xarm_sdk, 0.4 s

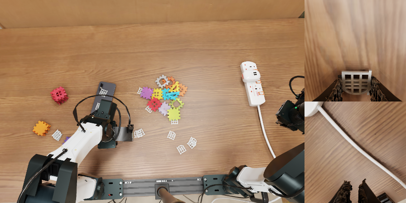R 202 -427 144, -1 1 -100, -67 -75 0, 6. L 195 200 17, 3 0 -100, -100 -1 -3, 27. Camera 33 32 908, 33 0 -94, -4 -100 -1
right.set_servo_cartesian([202.2, -426.9, 144.0, 179.8, 0.8, -41.7])
right.set_gripper_position(57)
left.set_servo_cartesian([195.3, 200.2, 17.0, -178.3, -0.3, -89.3])
left.set_gripper_position(270)

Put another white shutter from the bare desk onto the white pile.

right.set_servo_cartesian([202.2, -426.9, 143.9, 179.8, 0.8, -41.8])
right.set_gripper_position(48)
left.set_servo_cartesian([204.9, 233.0, 54.1, -176.1, -0.9, -84.3])
left.set_gripper_position(223)
